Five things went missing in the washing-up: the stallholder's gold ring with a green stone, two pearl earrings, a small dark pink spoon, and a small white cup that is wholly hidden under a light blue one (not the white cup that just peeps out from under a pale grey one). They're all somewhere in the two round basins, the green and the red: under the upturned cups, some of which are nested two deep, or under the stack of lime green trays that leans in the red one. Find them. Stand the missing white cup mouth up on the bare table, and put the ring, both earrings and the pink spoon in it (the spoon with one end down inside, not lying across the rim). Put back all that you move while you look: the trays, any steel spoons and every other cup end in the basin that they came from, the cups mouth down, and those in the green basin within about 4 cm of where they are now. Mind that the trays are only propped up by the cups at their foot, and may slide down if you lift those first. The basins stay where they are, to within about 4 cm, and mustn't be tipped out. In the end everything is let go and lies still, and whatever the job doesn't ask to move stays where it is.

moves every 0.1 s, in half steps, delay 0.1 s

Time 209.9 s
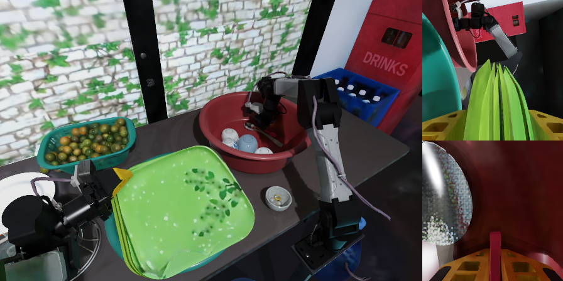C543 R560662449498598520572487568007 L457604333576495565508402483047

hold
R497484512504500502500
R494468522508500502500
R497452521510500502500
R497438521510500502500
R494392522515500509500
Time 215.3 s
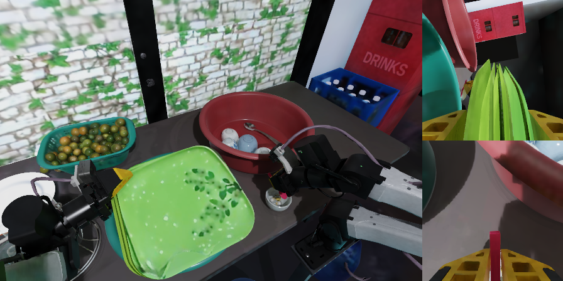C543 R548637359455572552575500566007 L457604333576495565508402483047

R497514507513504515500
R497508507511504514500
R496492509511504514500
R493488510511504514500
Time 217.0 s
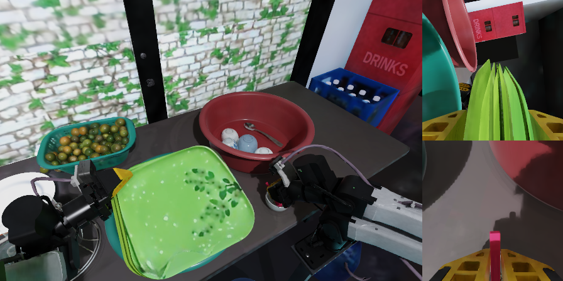C543 R548649359451567556576501565007 L457604333576495565508402483047

R495486506506502507500
R498492504
R499496502
hold
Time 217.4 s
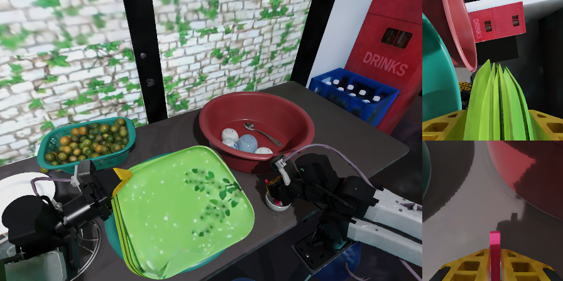C543 R547647359449563558576502565007 L457604333576495565508402483047

hold
hold
R502500501500500500519
R502500501500500500519
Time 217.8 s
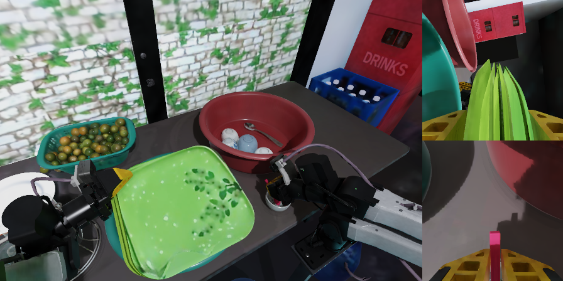C543 R547646360448563558576502565011 L457604333576495565508402483047

R500500500500500500511
hold
hold
hold
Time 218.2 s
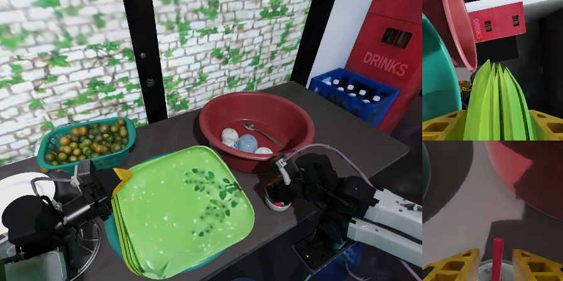C543 R547646360449563559577502564025 L457604333576495565508402483047

R497476501502500501500
R496452505505500504500
R496436505505500504500
R495422506506500505500
R496396505
R496368503
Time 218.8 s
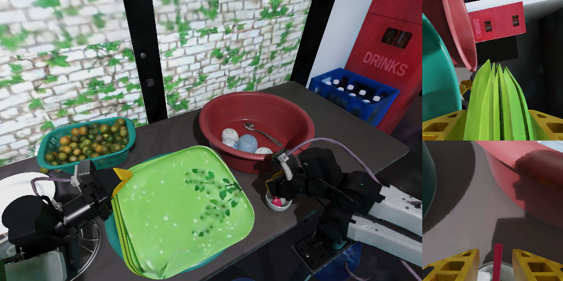C543 R547640360448562559577503564025 L457604333576495565508402483047

R495342506
R495338506505500504500
R496344505
R494346504
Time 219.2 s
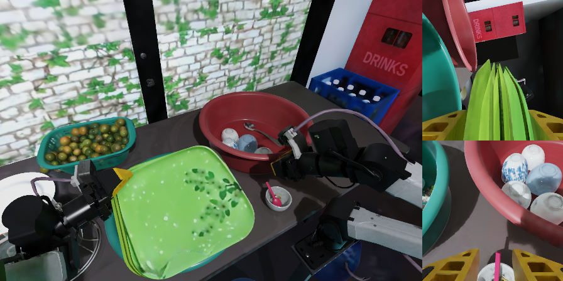C543 R547620360449562559577502564025 L457604333576495565508402483047

R496346503505500504500
R496346503505500504500
R496346503505500504500
R496346503
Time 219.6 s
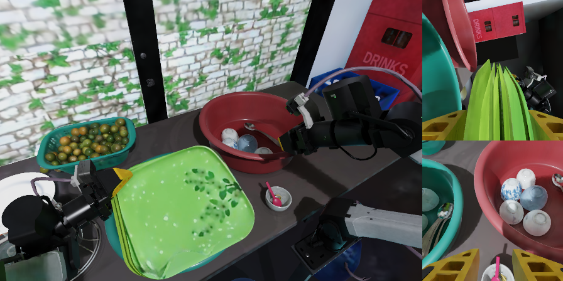C543 R547597360449562559577502564025 L457604333576495565508402483047

R474360503492494512500
R452374504480486519500
R415422502458474529500
R388460499442462539500
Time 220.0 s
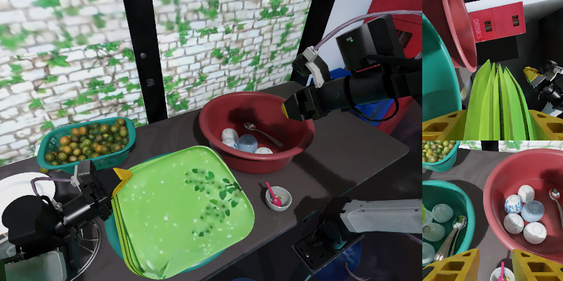C543 R544572362445563555575509565025 L457604333576495565508402483047

R373484489431454545500
R369482479428450550500
R368474476426450554500
R371462473427452557500
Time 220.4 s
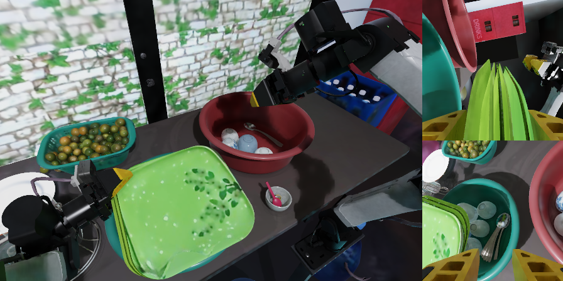C543 R527574365430567525562539568025 L457604333576495565508402483047

R375458475425452558500
R377460476424452555500
R379460475420450553500
R386464471417450550500
